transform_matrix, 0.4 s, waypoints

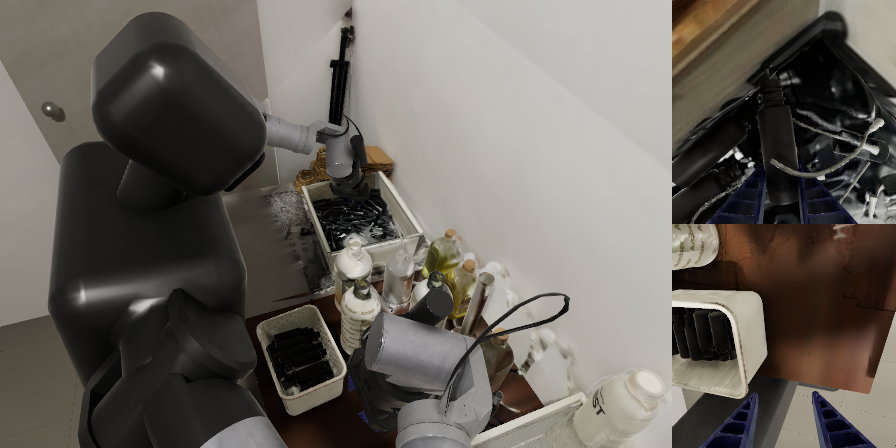R 216 -191 198, -6 30 -95, 0 -95 -30, 39. L 506 435 31, 33 24 -91, 67 -74 5, 24. Camera 65 -454 906, 28 66 -70, 92 -39 0
right matrix: 0.998 0.004 -0.057 0.216 0.021 -0.952 0.304 -0.191 -0.053 -0.305 -0.951 0.198; gripper: 0.039
left matrix: 0.666 0.669 0.329 0.506 0.627 -0.741 0.240 0.435 0.405 0.046 -0.913 0.031; gripper: 0.024

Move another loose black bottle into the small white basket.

right matrix: 0.998 0.006 -0.058 0.216 0.023 -0.953 0.302 -0.191 -0.053 -0.303 -0.952 0.198; gripper: 0.040
left matrix: 0.674 0.658 0.336 0.492 0.617 -0.751 0.235 0.416 0.407 0.049 -0.912 0.119; gripper: 0.010
